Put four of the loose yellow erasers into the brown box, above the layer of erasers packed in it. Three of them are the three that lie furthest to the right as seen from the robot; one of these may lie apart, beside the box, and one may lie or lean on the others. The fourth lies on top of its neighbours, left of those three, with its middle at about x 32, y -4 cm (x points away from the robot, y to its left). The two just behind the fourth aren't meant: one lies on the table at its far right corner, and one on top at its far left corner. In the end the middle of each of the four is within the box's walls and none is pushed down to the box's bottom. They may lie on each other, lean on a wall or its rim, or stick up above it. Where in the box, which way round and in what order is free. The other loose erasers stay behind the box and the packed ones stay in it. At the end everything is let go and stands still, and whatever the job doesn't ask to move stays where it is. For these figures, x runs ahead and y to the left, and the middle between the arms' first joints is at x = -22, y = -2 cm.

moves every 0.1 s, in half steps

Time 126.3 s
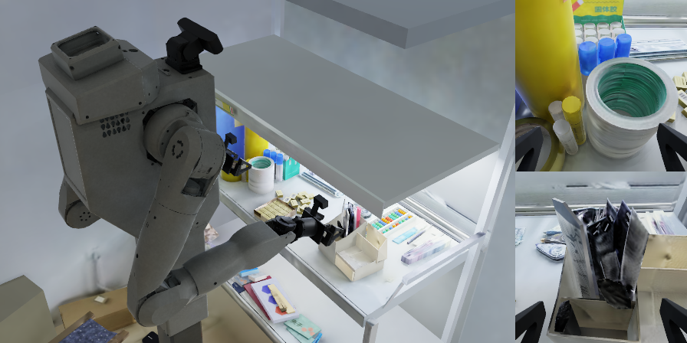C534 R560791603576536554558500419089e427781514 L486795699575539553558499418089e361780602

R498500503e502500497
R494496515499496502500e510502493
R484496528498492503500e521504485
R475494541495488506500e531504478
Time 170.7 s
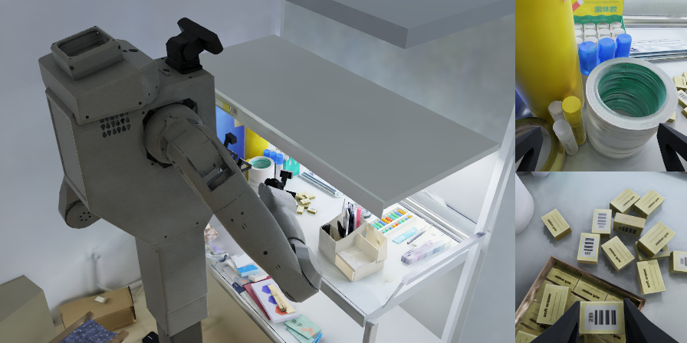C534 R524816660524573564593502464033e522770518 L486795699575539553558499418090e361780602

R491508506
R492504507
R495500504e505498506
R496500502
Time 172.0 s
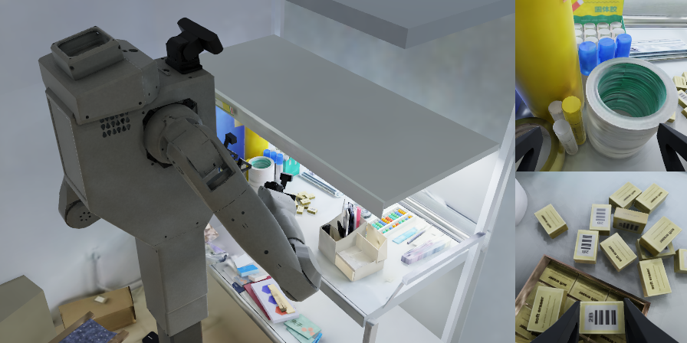C534 R524819661524573564593501463035e522770519 L486795699575539553558499418090e361780602

R496504502499500502512
R495500504500500500508
R494502501
hold
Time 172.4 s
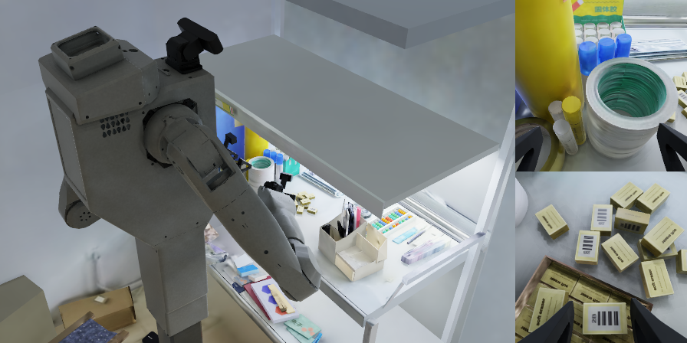C534 R524819661524573564593501463044e521770519 L486795699575539553558499418090e361780602

R497502500
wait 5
R498484499
R498466499
R497444498506500499511
R501428496510500497511
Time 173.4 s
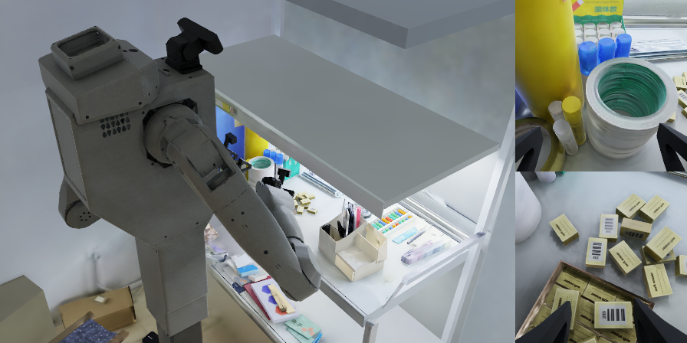C534 R522812662524572565593502463051e522770518 L486795699575539553558499418090e361780602

R484430464511500495523
R466436435511500495518
R457462426508500499519
R461488434504500501511
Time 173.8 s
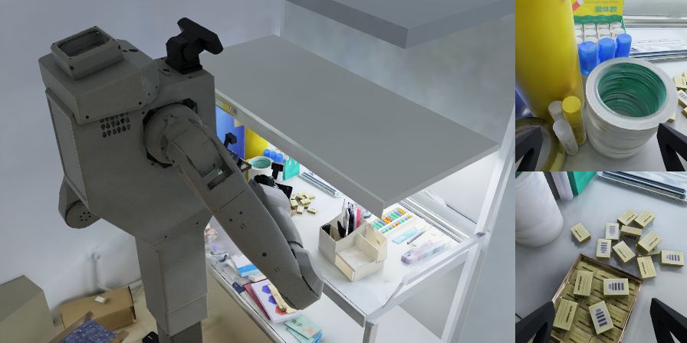C534 R517801652526566570593502464077e521767508 L486795699575539553558499418090e361780602

R473496448504500498506
R480496460
R484496471e476500468
R489496477503502500500e474504471
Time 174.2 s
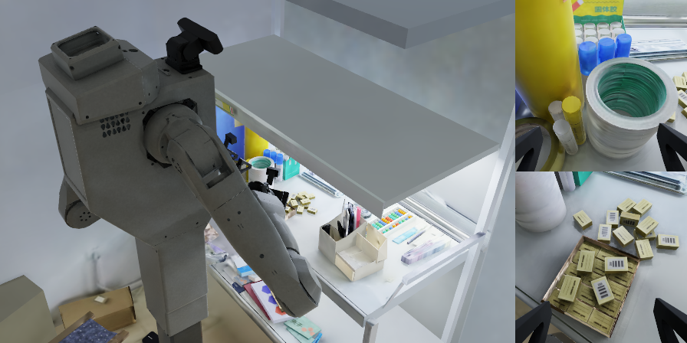C534 R514800645528565571593501463080e519765500 L486795699575539553558499418090e361780602

R487498478503502500500
R481500481503498500500
R492496484
R496496485504500498500
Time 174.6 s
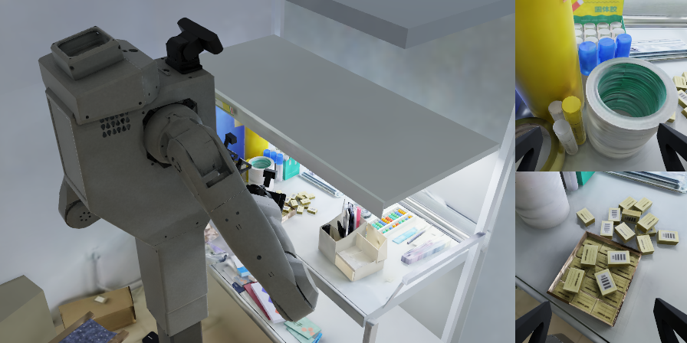C534 R511799643528563572593501463080e517765497 L486795699575539553558499418090e361780602

R493496485e481500479
R487498483e477502478
R489502487
R495500494
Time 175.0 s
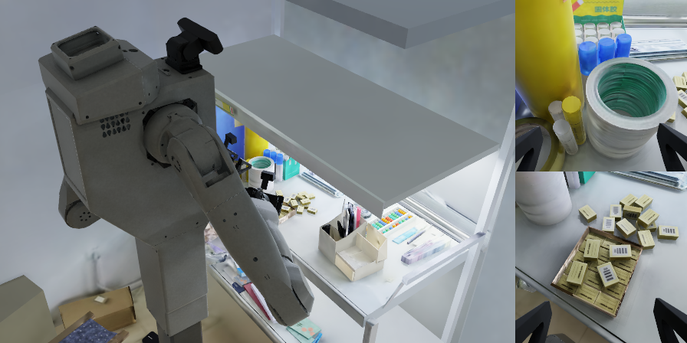C534 R509800640528563573593502463080e514765494 L486795699575539553558499418090e361780602

hold
hold
hold
hold
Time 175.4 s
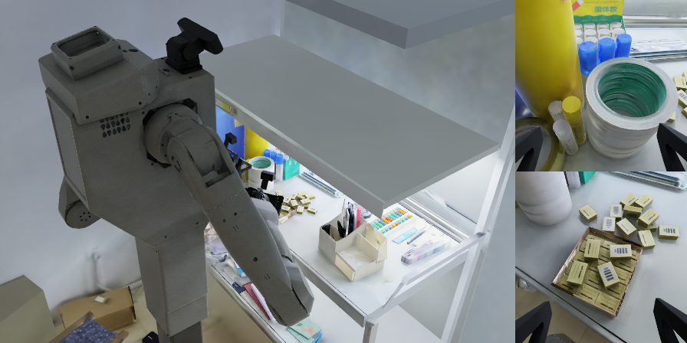C534 R509800640528562573593502463080e514765494 L486795699575539553558499418090e361780602

hold
hold
hold
hold
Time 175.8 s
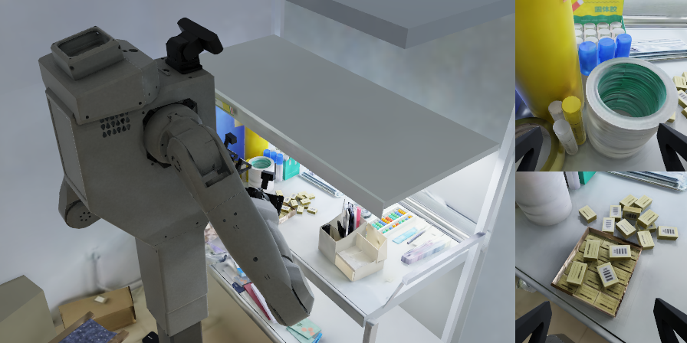C534 R509799640528562573593502463080e514765494 L486795699575539553558499418090e361780602

hold
hold
hold
hold
